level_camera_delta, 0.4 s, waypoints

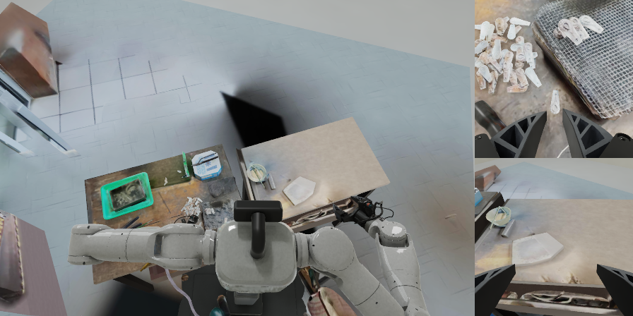R 453 1151 439, -33 57 75, 92 3 39, 89. L -179 1328 388, 16 88 44, 94 0 -35, 27. Camera 1347, 0 87 50, 100 0 0

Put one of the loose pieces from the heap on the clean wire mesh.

L500496504497500501501
